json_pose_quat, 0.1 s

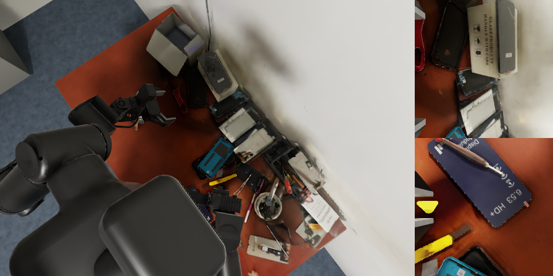R 169 -49 46, -7 8 -99, 72 70 0, 27. L 241 324 139, 76 -24 -61, -25 -97 6, 107. Camera 187 28 1048, 10 13 -99, 81 -59 0
{"right": {"position": [0.169, -0.049, 0.046], "rotation": [0.050, -0.388, -0.920, -0.021], "gripper": 0.027}, "left": {"position": [0.241, 0.324, 0.139], "rotation": [0.082, 0.890, -0.103, 0.437], "gripper": 0.107}}

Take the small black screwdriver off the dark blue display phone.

{"right": {"position": [0.154, -0.052, 0.047], "rotation": [0.057, -0.428, -0.902, -0.029], "gripper": 0.028}}
